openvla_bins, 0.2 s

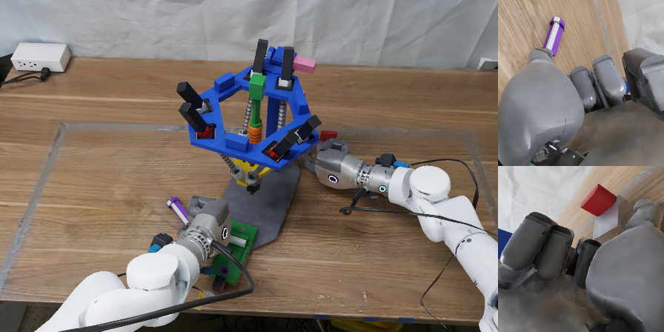R 188 -41 1075, -1 -61 79, 100 0 1, 66, tips -39 -129 237, -36 -209 239, -7 -141 131, 15 -145 126, 32 -144 124. L -110 110 914, -52 -23 82, 79 -50 36, 40, tips -51 136 238, -50 186 239, -18 134 146, 1 139 144, 16 150 121. Camera 853, 1 -61 -79

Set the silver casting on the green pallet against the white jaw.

128 128 128 128 128 128 73 132 119 127 132 139 128 128 128 128 128 128 128 128 128 128 124 128 136 128 127 128 107 128 128 128 128 128 128 128 128 128 128 128 128 128 128 128
